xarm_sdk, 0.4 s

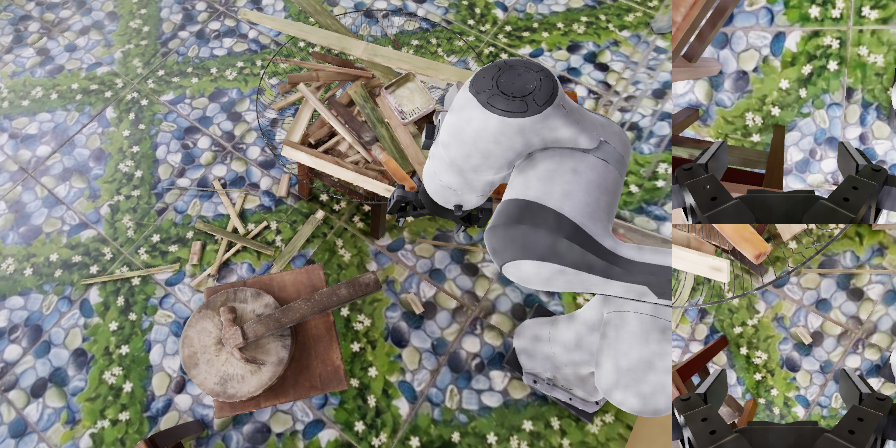R 357 -220 383, 3 0 -100, -89 -46 -3, 85. L 322 274 317, -2 2 -100, -100 2 2, 85. Camera 321 63 987, 24 -30 -92, -80 -60 -2
right.set_servo_cartesian([356.6, -220.2, 383.2, -178.3, -0.9, -62.5])
right.set_gripper_position(849)
left.set_servo_cartesian([322.3, 274.3, 317.0, 178.6, 1.1, -90.9])
left.set_gripper_position(849)

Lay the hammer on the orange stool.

right.set_servo_cartesian([379.0, -173.7, 385.8, -180.1, -0.1, -40.6])
